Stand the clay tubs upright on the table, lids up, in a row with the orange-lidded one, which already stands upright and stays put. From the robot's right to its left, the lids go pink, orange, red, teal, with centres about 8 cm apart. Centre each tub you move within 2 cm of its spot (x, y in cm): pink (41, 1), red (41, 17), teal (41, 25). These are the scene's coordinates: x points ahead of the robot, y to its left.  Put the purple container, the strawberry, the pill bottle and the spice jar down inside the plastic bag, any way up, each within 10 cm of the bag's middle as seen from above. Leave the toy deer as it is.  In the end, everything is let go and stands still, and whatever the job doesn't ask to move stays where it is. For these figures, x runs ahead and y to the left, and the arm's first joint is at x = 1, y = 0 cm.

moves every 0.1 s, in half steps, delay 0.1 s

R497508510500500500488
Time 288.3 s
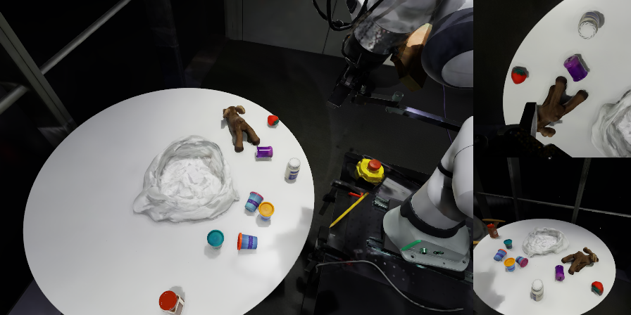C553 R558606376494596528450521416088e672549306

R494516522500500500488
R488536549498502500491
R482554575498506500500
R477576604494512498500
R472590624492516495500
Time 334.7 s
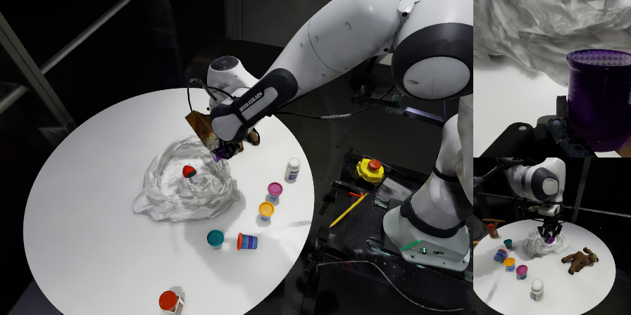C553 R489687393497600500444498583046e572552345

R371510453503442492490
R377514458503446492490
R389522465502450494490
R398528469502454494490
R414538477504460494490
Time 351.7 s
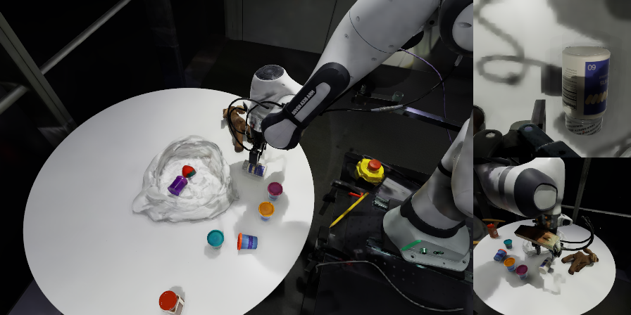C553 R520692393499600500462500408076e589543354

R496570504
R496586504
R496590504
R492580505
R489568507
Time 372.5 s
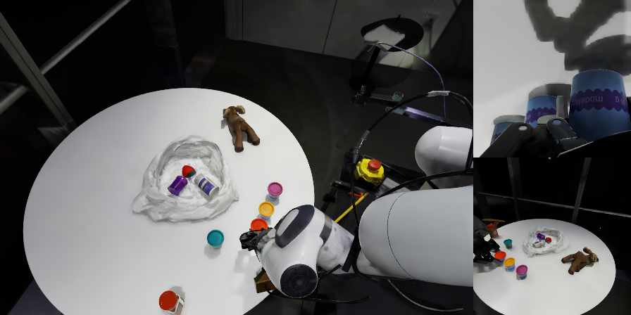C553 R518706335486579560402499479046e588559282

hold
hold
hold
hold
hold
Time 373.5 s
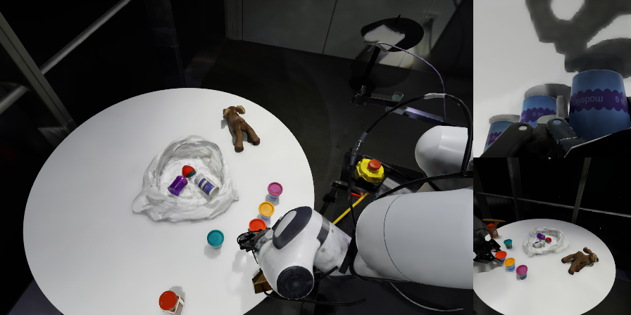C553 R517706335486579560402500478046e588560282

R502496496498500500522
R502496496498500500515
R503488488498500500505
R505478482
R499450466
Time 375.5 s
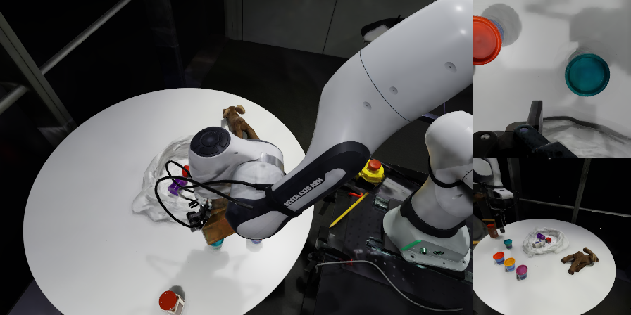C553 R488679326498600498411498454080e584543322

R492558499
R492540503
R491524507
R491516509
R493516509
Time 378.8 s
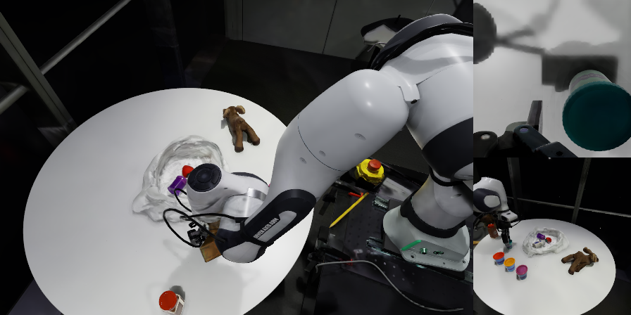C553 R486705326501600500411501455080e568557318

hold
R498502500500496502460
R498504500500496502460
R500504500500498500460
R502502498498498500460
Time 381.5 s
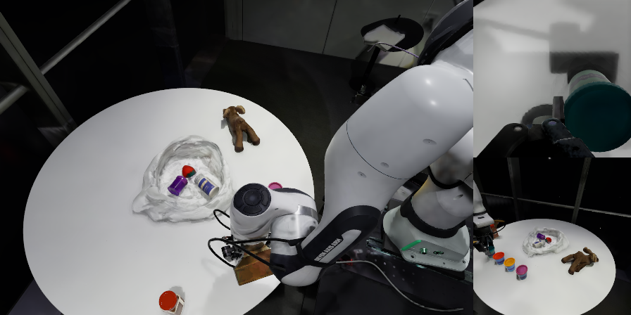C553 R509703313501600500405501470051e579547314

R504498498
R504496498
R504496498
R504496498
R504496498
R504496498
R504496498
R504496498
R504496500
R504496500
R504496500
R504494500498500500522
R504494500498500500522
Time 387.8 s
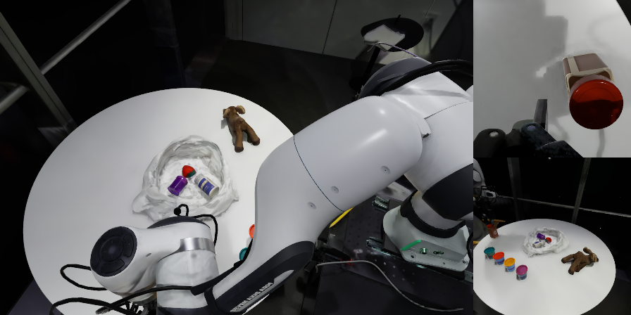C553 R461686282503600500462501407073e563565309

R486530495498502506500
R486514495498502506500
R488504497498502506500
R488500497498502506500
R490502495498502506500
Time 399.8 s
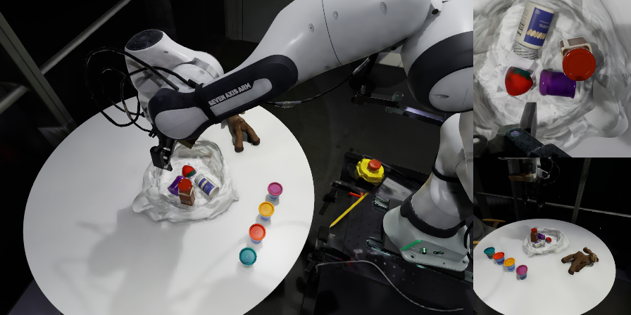C553 R461654363501600499461500408088e573551338

hold
hold
hold
hold
hold
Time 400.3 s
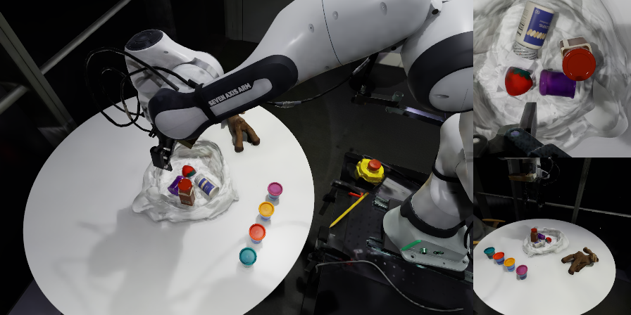C553 R461654363501600499461500408088e573551338

done
